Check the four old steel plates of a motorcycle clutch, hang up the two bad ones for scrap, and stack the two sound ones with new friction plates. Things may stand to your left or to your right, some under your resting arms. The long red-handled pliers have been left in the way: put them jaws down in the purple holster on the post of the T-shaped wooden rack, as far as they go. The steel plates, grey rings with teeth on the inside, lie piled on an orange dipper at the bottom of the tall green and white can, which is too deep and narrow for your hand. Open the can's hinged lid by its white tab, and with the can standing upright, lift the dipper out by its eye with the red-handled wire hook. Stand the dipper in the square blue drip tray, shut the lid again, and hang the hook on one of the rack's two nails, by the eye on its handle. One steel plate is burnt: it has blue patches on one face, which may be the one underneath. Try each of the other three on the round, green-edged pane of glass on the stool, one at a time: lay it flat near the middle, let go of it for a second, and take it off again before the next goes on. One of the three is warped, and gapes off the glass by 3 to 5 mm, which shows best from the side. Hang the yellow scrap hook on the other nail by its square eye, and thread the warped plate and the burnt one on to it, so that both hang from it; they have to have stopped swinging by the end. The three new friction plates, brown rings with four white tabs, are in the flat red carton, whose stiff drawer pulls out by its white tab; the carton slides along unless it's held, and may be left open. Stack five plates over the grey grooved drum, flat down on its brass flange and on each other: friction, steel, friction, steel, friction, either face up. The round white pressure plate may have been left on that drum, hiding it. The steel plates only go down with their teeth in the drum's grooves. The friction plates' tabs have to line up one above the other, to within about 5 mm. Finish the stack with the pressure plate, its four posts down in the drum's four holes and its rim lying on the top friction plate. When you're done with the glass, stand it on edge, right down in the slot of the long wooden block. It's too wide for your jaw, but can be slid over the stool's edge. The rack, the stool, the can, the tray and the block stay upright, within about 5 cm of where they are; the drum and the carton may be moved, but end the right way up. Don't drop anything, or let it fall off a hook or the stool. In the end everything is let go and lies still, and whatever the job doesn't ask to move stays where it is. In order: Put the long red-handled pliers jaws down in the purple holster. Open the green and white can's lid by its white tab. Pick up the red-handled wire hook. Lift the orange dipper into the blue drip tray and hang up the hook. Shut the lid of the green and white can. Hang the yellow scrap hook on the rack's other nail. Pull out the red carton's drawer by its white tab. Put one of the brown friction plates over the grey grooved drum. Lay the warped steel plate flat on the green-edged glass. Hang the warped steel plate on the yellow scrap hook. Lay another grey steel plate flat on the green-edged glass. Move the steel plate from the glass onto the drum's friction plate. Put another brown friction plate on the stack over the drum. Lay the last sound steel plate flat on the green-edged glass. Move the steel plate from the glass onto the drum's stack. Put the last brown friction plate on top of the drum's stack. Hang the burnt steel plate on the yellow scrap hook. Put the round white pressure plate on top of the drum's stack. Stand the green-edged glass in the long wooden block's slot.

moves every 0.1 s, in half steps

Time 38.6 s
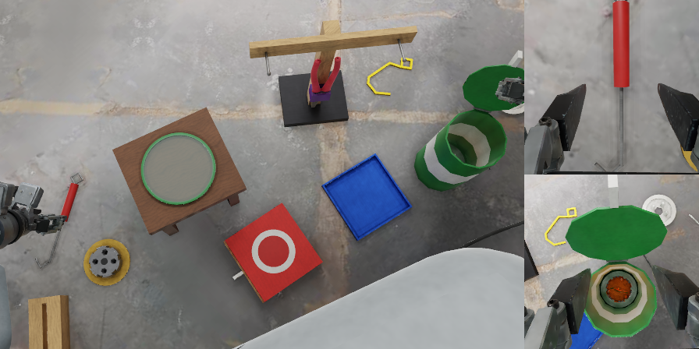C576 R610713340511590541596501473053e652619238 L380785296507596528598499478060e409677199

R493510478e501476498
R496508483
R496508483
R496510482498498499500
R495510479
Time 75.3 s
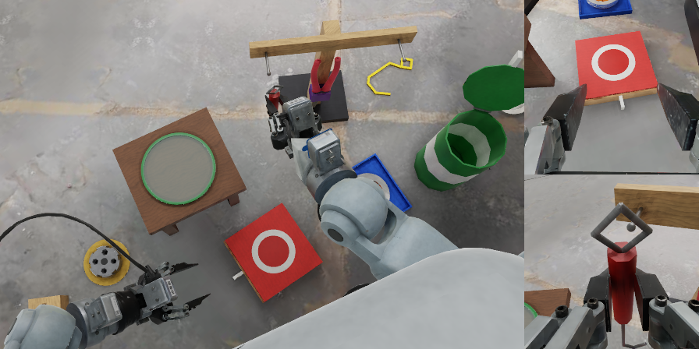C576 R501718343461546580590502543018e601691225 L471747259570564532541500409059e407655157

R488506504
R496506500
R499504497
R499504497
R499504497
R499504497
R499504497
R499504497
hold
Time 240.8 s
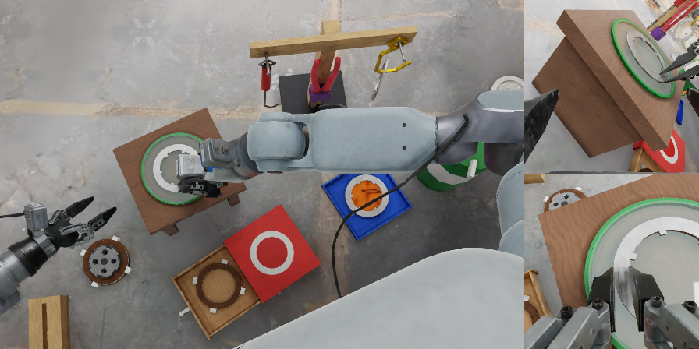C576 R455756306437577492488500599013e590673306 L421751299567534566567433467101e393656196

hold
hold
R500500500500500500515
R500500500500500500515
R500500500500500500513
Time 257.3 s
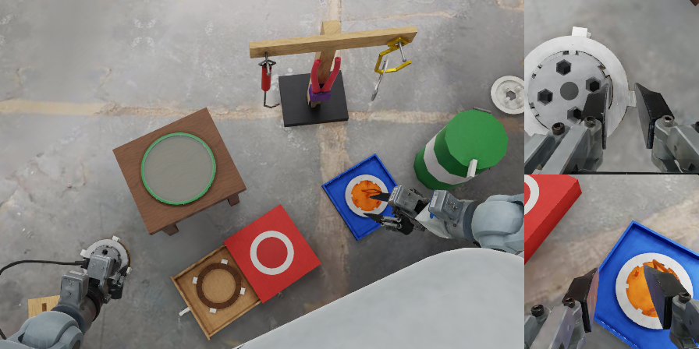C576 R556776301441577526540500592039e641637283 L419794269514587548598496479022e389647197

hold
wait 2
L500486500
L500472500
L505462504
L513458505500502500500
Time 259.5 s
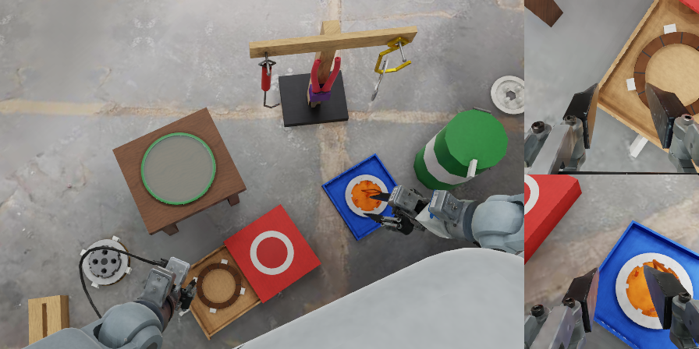C576 R556776301441577526540500592039e641637283 L457784262514593533593500463039e390651201

L525498497497502501500
L521500495
L520498499498502499500
L518498498
L517498500499502502500e505512498
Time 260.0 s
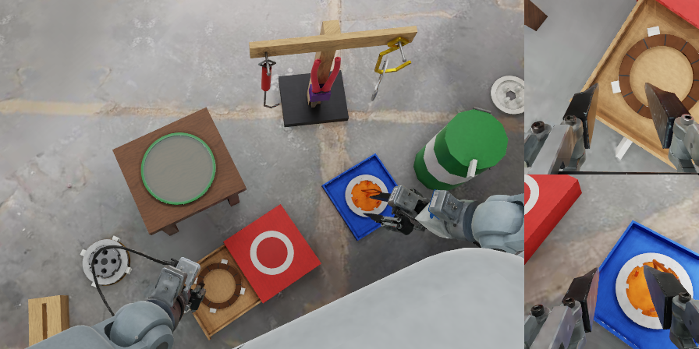C576 R556776301441577526540500592039e641637283 L461783261513594532592500462039e391653202

L518500498
L513500499
L504500500
hold
hold
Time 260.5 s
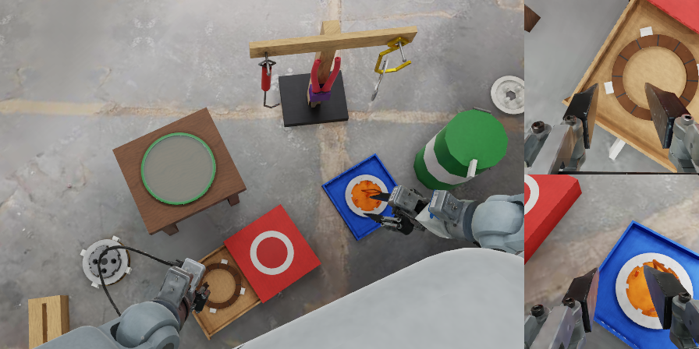C576 R556776301441577526540500592039e641637283 L463784261513594531592500461039e392655202

L501508498500486500487
L498516493500468500487
L500522487498462499491
L499524487498462499500
L498524489500462500500
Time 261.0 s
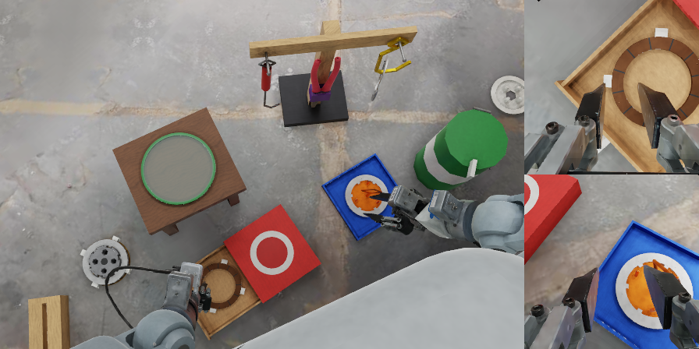C576 R556776301441577526540500592039e641637283 L463787259505594534599500486027e395660200

L497524486500462500500
L497526486500464500500
L496528488500466500500e527536478
L498528493498480499500e522528482
L498526495498492499500
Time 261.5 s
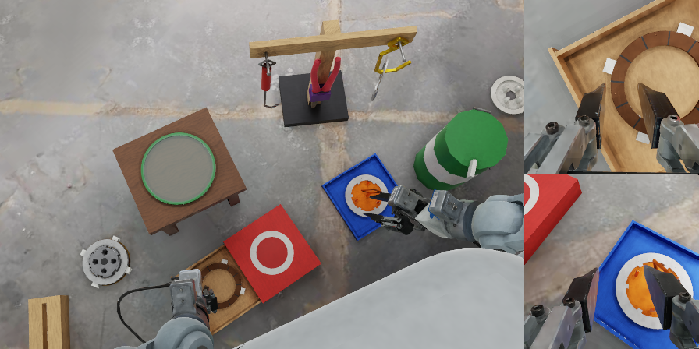C576 R556776301441577526540500592039e641637283 L463793257495594533599500515027e402669196

L496520500
L496518499
L498516499
L498518499
L498518499
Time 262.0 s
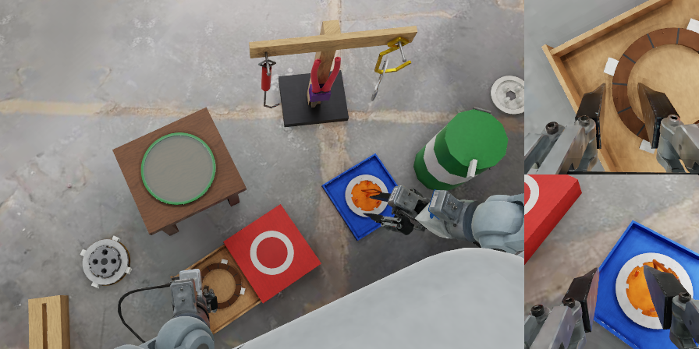C576 R556776301441577526540500592039e641637283 L462797257495594533599500515027e403670196

L498512499
L499504497
hold
hold
hold
hold
L500502500
L498502499
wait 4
L498502499500498500472
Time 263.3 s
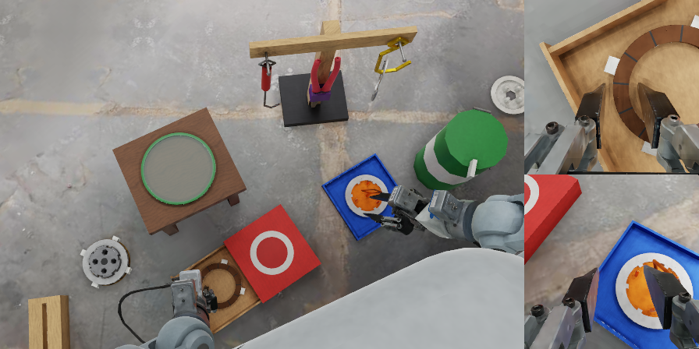C576 R556776301441577526540500592039e641637283 L462798256495594533599500515027e403671196

L500502500500498500472
L500500500500498500483
L499500502500500500487
L499500502500500500487
L499500502500500500487
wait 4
L498482499
L496462499
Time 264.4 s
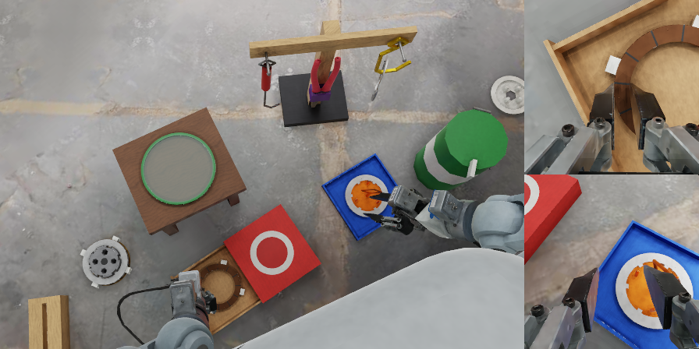C576 R556776301441577526540500592039e641637283 L461797256495594533599500516013e402669195

L489450500
L485450501501500496490
L464454499500500489490
L451458501499500485490
L433464509502502490490
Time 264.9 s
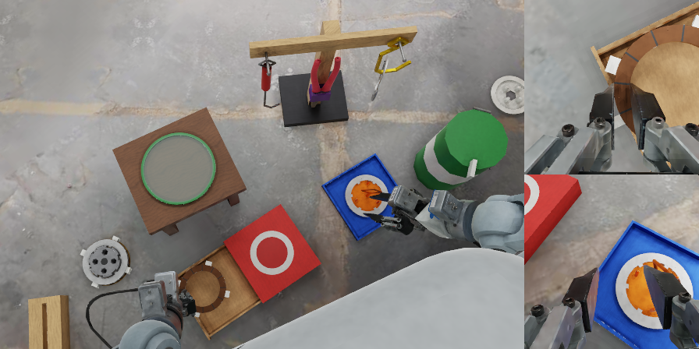C576 R556776301441577526540500592039e641637283 L453786255502595532599493515013e395657190

L434470510502504490490
L444478507501502492490
L436486510501502498490e489466477
L432492511501504503490e493470478
L423492512501504503490
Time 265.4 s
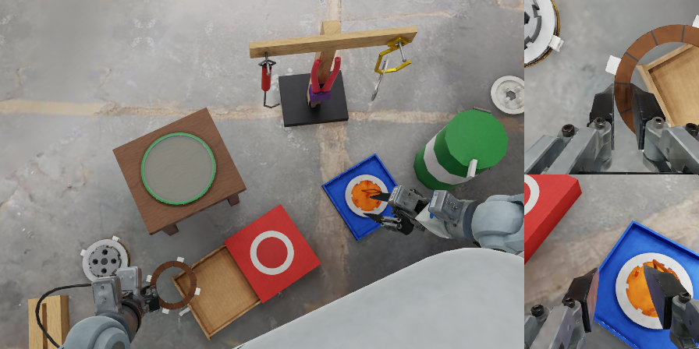C576 R556776301441577526540500592039e641637283 L437782256508594533599488512013e390646184

L428496509500506504490
L418496518504506508490
L423496516502508507490
L443498510500504504490
L446496514502504505490
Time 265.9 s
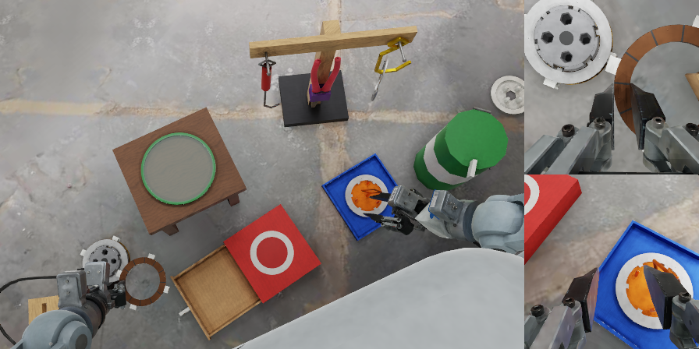C576 R556776301441577526540500592039e641637283 L422782259506594533599492507013e389641183

L437498513502506505490
L419498512502506507490
L443498510502504507490
L444498513502504507490
L445500516500506504490
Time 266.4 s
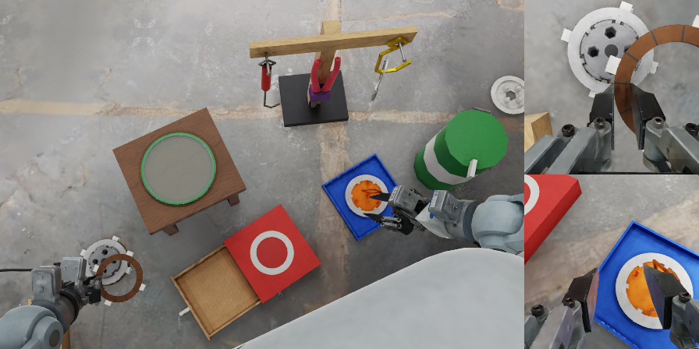C576 R556776301441577526540500592039e641637283 L407781262504594534600496500013e388639183

L435500518502504507490
L449498515502502507490e502506494
L473504520500500504490e504516500
L487510523500496504490
L493510523
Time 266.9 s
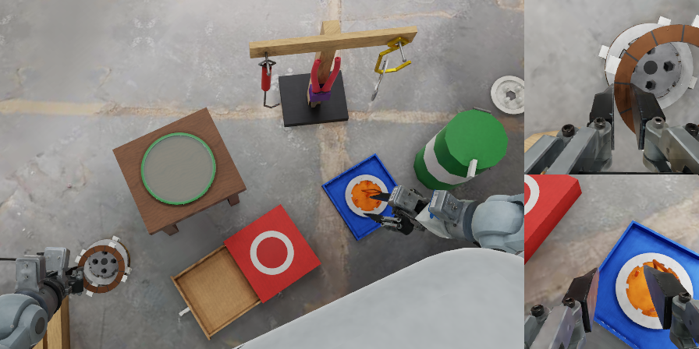C576 R556776301441577526540500592039e641637283 L398782267500594534600500500013e388641184

L492508516499498504490
L491506514
L493502519501498503490
L492504516
L494504517500498504490
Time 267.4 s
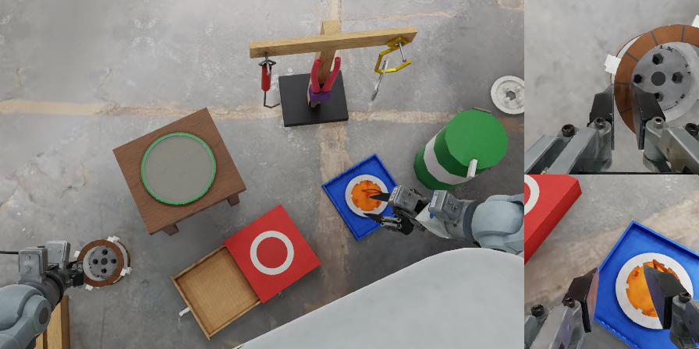C576 R556776301441577526540500592039e641637283 L397784270497594534600503501013e389643186

L494502515
L498500510
L497500503
hold
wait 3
L501514503
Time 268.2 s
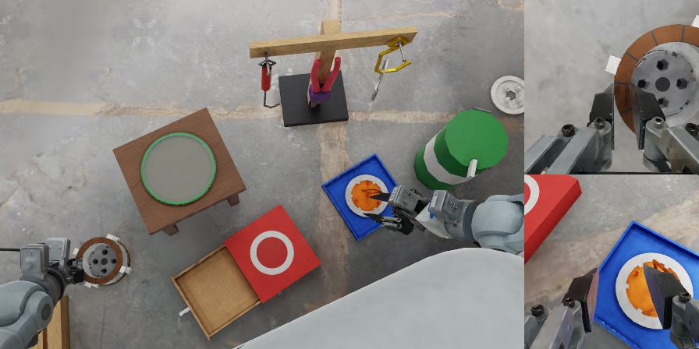C576 R556776301441577526540500592039e641637283 L396785271496594534600504502013e389645187

L499526504
L501532498
L498528495
L500520496
L500516496
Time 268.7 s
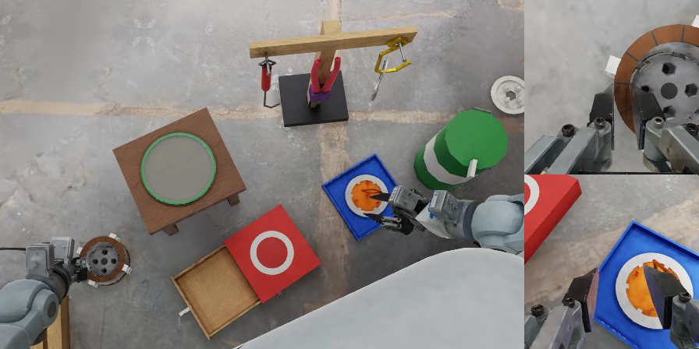C576 R556776301441577526540500592039e641637283 L396790272496594534600504502013e390649190

L500516496
L501516496
L500516496
L500516496
L500512496
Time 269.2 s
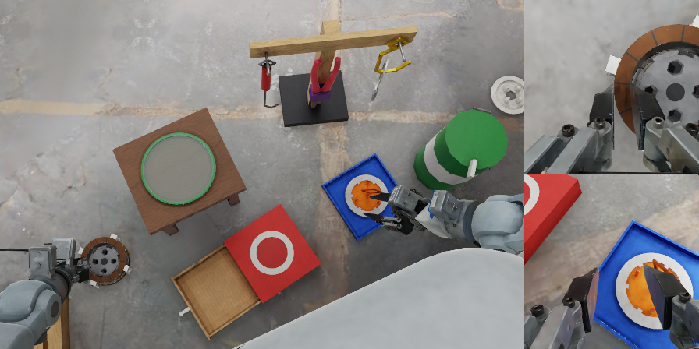C576 R556776301441577526540500592039e641637283 L396794272496594534600504502013e391650191

L501506496
L501502496
L501502496
L501502496
L501502496
L501502496
L501502496
L501502496
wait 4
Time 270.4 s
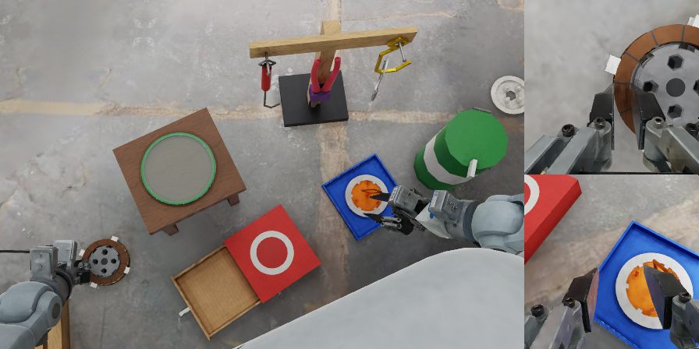C576 R556776301441577526540500592039e641637283 L396794271496594534600504502013e391651191

L500498506
L500498504
L499498504500500500514
L499498504500500500509
L498498506500500500507
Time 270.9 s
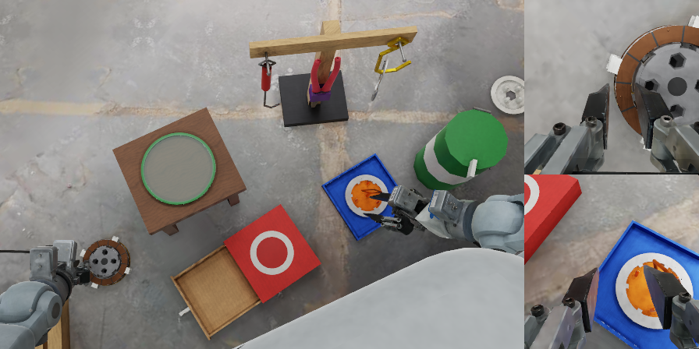C576 R556776301441577526540500592039e641637283 L396795271495594533600504502021e391651191

L502498505
L502498505
L502498505
L502498505
L502498505
L502498505
L500498504
hold
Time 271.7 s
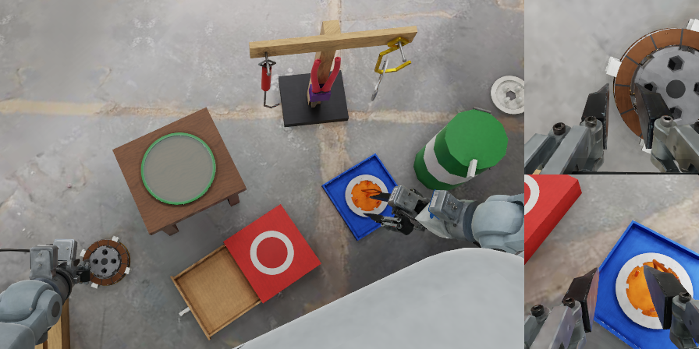C576 R556776301441577526540500592039e641638283 L396794271496594533600504501021e391651191

hold
hold
hold
R503520499500492500487
R507540498500482500487
R511550504501480498490
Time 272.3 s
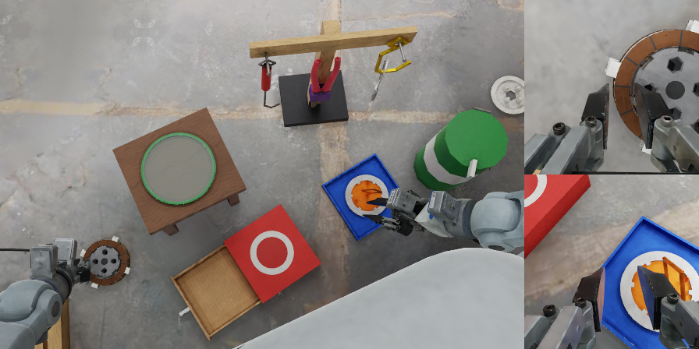C576 R555781300439576520532501595028e640641283 L396794272496594533600504501021e391651191

R517552506501482496500
R511552504501488498500
R509548505
R506540502
R504522501
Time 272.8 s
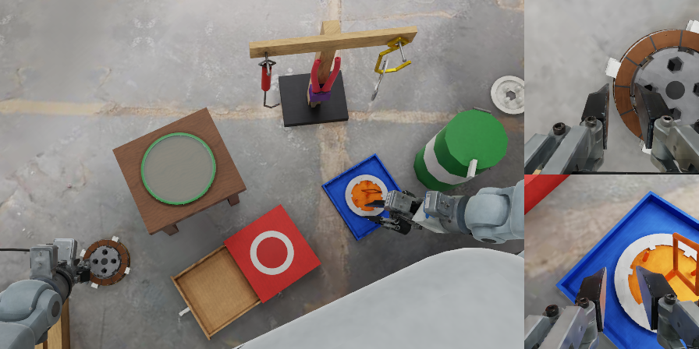C576 R557792300438577516525500597027e636649283 L396794272496594533600504501021e391651191

R504518500
R504520500
R503522499
R503518497
R503516497
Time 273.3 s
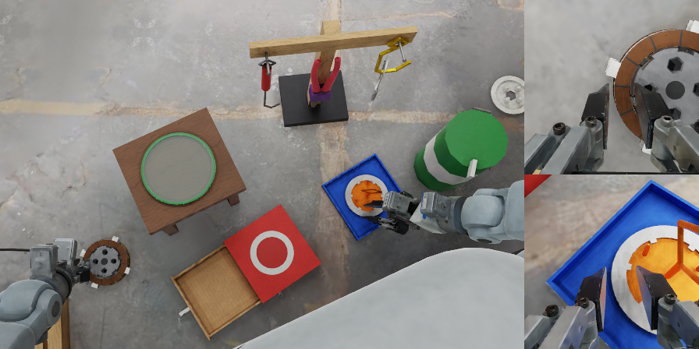C576 R557796301438577516525500597027e634653283 L396794272496594533600504501021e391651191

R504516495
R504518495e498516489
R504514495e498512489
R504506501
R503502503
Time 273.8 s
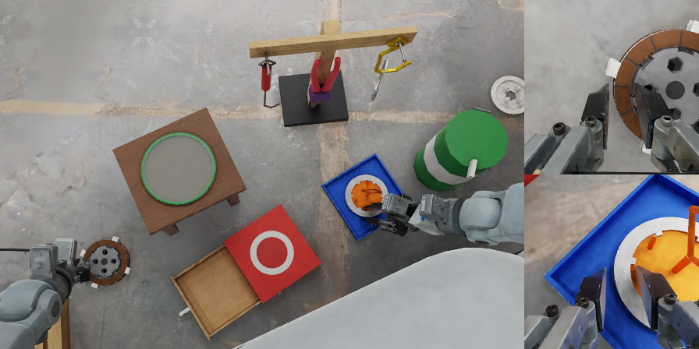C576 R557798300438577516525500597026e634655281 L396794272496594533600504501021e391651191

hold
hold
R502500501500500500473
R502500501500500500473
R501500498500500500483
R501500498500500500487
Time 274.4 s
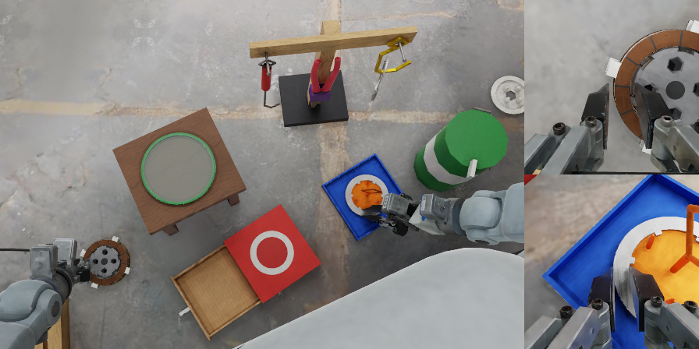C576 R557798300438577516525500597014e634655281 L396794272496594533600504501021e391651191

R501500498500500500487
R500500500500500500487
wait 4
R500470500 L500486500
R500442500 L500472500
R497424501 L503458503
R491422496 L511452506503500497500
R490420498 L519440507504490491520
